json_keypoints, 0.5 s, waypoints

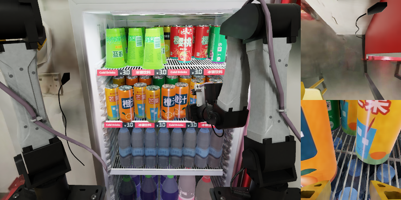R 382 -150 42, 92 18 -35, 19 -98 2, 36. L 270 402 308, 48 4 -87, 3 -100 -3, 94. Camera -310 2 371, 93 3 -38, 3 -100 -1
{"right": {"points": [271.3, -170.9, 83.4, 376.4, -122.4, 41.3, 387.3, -177.0, 42.2]}, "left": {"points": [212.3, 397.9, 413.3, 272.1, 345.5, 307.0, 268.4, 459.4, 309.9]}}

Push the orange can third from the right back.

{"right": {"points": [247.6, -141.5, 81.6, 352.6, -92.7, 40.0, 363.4, -146.3, 40.1]}, "left": {"points": [212.3, 397.9, 413.4, 272.2, 345.6, 307.0, 268.5, 459.5, 310.0]}}
